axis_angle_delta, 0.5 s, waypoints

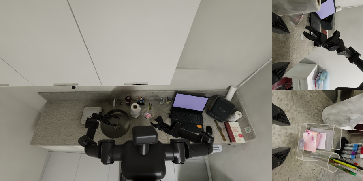R 370 -147 56, 55 45 -71, 62 -78 -1, 50. L 334 230 160, -20 -96 -17, -98 21 0, 64. Camera -112 36 1460, 54 0 -84, -1 -100 -1

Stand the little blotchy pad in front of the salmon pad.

right position: -2.3 -1.3 0.1; rotation: -0.68 0.68 0.28 29.0; gripper: 4.8
left position: 0.0 0.0 0.0; rotation: 0.25 -0.94 0.23 0.1; gripper: 6.5
